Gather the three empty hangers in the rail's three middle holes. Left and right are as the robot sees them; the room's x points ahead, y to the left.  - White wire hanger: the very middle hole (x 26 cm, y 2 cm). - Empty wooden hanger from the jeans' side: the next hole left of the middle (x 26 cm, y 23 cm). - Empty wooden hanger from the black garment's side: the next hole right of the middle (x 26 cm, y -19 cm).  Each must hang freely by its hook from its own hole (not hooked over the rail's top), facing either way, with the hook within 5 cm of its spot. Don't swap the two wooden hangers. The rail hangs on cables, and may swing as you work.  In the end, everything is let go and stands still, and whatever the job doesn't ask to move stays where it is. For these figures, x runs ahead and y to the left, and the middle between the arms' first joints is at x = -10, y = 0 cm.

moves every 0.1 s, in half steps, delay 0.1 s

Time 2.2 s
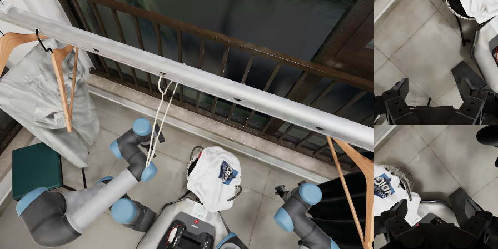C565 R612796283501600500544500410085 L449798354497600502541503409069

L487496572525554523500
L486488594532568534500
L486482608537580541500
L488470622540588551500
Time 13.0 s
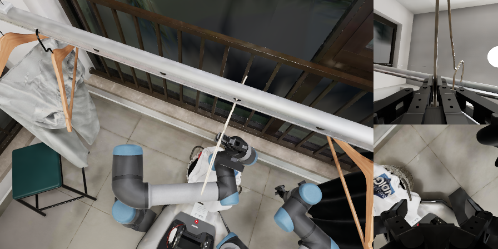C565 R612796283501600500544500410085 L525673320449414495577457454005

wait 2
L501500506
L505500511
L506502519
L510502524
L509504529
L510506530
L510510530498500503495
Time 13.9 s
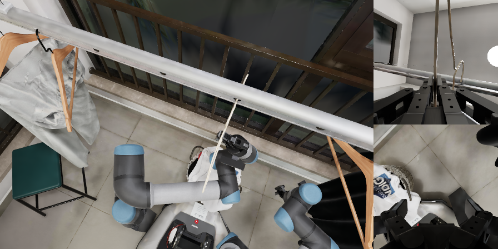C565 R612796283501600500544500410085 L526673322449414495577457454005

L510514527495500504495
L507520518485500507495
L501524508479500509495
L498526496471500513495
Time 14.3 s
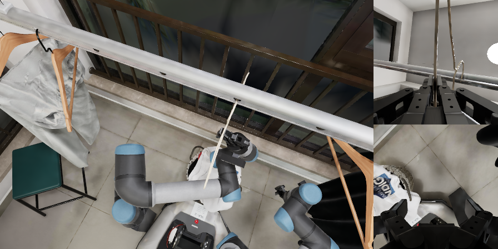C565 R612796283501600500544500410085 L528674325451413497578457455005

L492524487466500512495
L491520486469500512495
L491516486474500508495
L491510491482500507495
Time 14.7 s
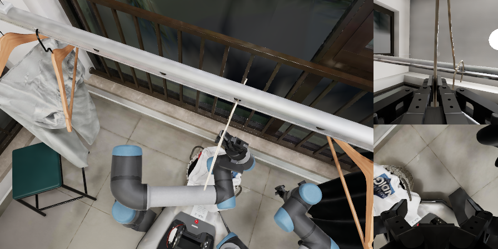C565 R612796283501600500544500410085 L528677324455411507580456460005

L492506494489500505495
L494502498
L494500498
L496500499
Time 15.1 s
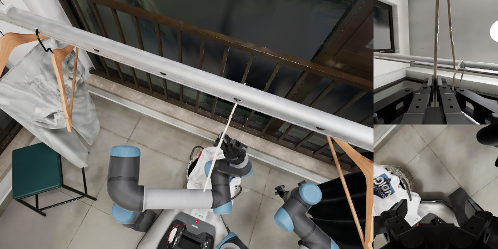C565 R612796283501600500544500410085 L527679323457411513581455463005

L494500501
L494498501
L494498501
L494498501
L494498501
L494498501
L496498502
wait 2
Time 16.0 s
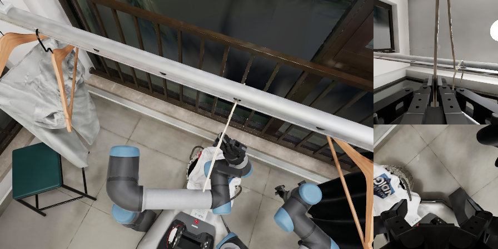C565 R612796283501600500544500410085 L527679323457411514582455463005

hold
hold
L500500500500500500535
L500500500500500500535
L500500500500500500535
